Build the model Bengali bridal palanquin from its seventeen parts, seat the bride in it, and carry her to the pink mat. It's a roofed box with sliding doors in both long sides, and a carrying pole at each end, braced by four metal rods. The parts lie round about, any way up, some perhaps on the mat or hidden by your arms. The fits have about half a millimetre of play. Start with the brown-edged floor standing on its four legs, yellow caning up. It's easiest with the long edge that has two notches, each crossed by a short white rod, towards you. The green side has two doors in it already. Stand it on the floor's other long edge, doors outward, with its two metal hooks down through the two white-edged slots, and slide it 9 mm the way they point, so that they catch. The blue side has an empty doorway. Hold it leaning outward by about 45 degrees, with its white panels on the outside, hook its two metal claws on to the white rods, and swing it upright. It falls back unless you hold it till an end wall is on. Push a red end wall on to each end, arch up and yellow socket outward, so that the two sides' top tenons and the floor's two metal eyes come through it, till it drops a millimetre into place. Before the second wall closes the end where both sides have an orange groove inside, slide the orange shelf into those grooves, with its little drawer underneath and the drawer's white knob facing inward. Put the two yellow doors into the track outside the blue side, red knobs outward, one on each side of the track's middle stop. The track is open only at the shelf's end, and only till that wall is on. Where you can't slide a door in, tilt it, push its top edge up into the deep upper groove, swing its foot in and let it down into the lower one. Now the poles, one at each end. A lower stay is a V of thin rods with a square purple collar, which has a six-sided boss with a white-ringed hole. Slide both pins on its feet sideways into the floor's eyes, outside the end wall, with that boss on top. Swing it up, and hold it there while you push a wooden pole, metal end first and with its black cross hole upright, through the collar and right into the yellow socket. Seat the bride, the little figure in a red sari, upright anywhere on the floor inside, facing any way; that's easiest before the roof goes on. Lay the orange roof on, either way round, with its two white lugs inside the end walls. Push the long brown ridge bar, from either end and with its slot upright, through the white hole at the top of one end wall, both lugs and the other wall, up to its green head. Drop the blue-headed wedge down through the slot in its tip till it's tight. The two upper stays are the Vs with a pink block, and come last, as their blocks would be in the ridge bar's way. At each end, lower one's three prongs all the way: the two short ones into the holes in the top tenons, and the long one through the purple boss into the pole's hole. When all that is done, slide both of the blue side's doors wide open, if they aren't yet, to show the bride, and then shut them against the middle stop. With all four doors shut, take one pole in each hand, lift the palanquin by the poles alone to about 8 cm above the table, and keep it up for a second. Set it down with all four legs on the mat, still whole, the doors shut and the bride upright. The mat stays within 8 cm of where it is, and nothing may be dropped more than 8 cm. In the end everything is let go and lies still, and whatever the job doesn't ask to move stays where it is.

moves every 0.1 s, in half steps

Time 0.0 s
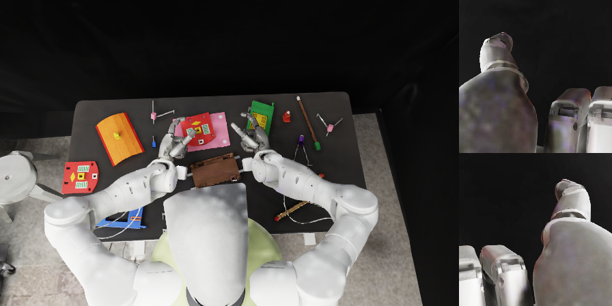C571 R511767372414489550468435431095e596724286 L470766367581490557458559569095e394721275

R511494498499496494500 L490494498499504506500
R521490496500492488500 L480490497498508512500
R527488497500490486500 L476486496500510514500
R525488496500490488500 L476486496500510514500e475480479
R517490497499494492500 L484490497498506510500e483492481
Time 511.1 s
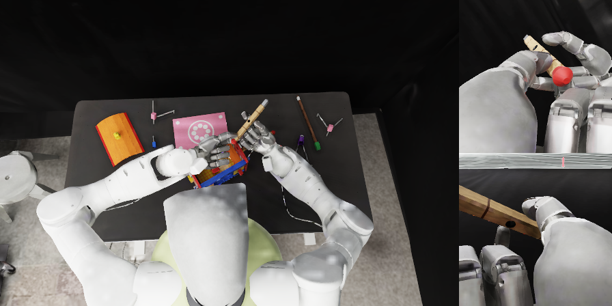C571 R522726356461408496574472439028e594739275 L512730345588462527539592500013e395715280

R510522502
R510526502
R510526502
R510524500
R508520499 L491502496
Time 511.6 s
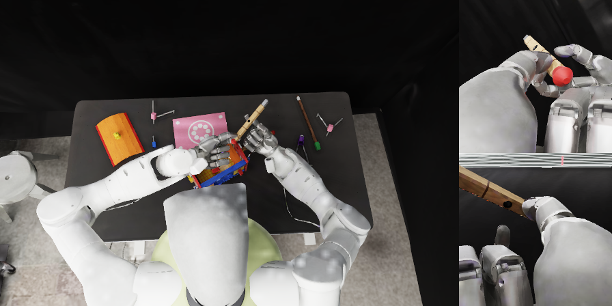C571 R525733356461408496574472439028e592740274 L511730345588462527539592501013e394715279

R506516501501498496500 L479506490502498502490
R506514501 L476510488
R508514501501500494500 L475510490
R508514499 L476508488502498500490
R508514499501498496500 L476508488
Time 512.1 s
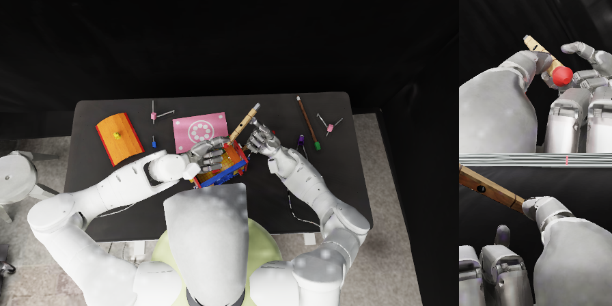C571 R527737357458410495573469439028e592740275 L505732342588463528538592502013e390714275

R508514501499498494500 L474508487502498502490
R506512501 L479506490
R506508501501498494500e499506494 L479508490
R506506501501498492500e503504494 L478508488502500502490
R508506501500498490500 L476508488
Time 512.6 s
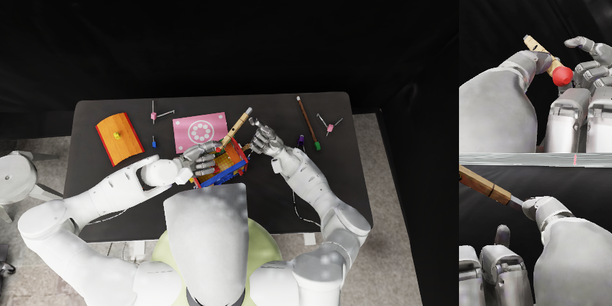C571 R529739357452412494572464440028e592740274 L499734340589464529537593504013e386713270

R506506501500498490500 L476508488502498502490
R508504501502498490500 L476510488
R506506501502498490500 L475508490
R508506501500498490500 L475508490502498502490
R506504501499498492500 L479506490
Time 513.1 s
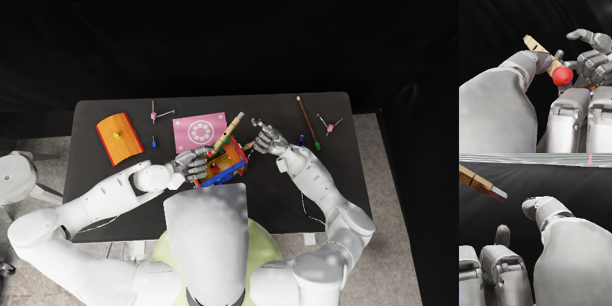C571 R531741357444417493570458442028e595738274 L493736337589465530535594506013e382711264

R506504501501498492500 L479506490
R506506501502498490500 L478508488502500500490
R506506501500498490500 L476510488
R506506501500498490500 L476510488502498502490
R508506501502498490500 L476508488
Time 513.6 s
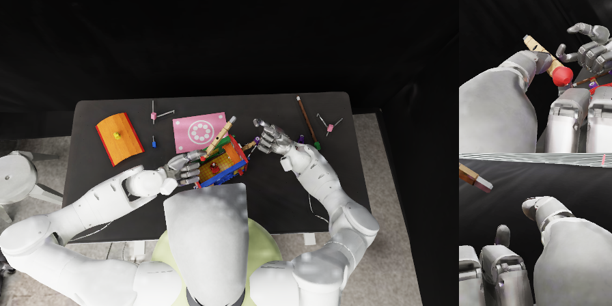C571 R532742358438422491567453442028e597736274 L487738334589466530534594507013e379709259

R508506503502498490500 L476508488
R506504501500498490500 L476510488502498502490
R506504501499498492500e503502492 L479508490
R506504501501498492500e501504494 L479506490
R506506501501498492500 L478508488502500502490
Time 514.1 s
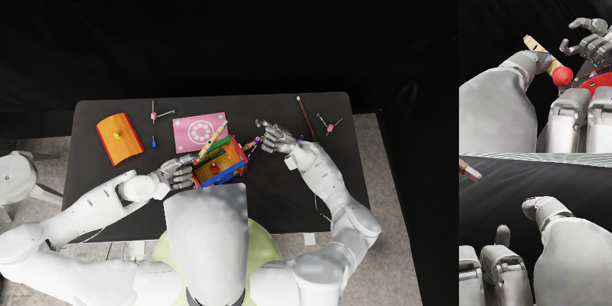C571 R534743358432428490564448443028e598735274 L481740331589467531532594509013e377707254

R508506501500498490500 L476510488
R506506501500498490500 L476510488
R506506501502498490500 L476510488500500502490
R506506501502498490500 L478510488501500504490
R508504501500498490500 L478510488
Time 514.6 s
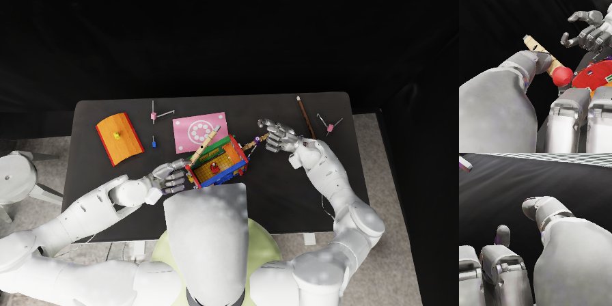C571 R536745359425434488560442444028e599733274 L475743328590468530530595510013e375704249

R506504501499498492500 L479510490
R506504501501500492500 L479510490500500502490
R506506501502498490500 L478510488
R508506503500498490500 L478512488500502502490
R508506501500498490500 L478512488501502504490
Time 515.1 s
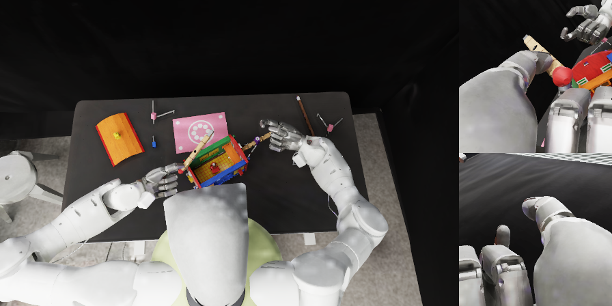C571 R537746359421440487556438445028e600731275 L469745325590470530529595510013e374702245

R508506501500498490500 L478512488
R506506501502498490500 L478512488
R506506501502498490500 L475512490500502502490
R506504501499498492500 L479510490
R506504501499498492500 L481510491499502504490
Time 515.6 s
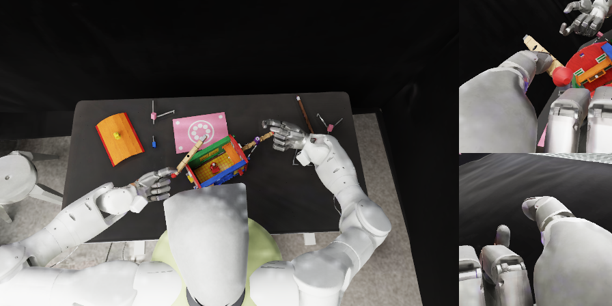C571 R539747359416448485551434445028e602729275 L463748322592472529526596510013e373700241

R508504501502498490500 L480512488
R508506501502498490500 L478514488500502502490
R506506501500498490500 L478514488499502504490
R506506501500498490500 L477514490
R508506503502500490500 L477514490502502502490
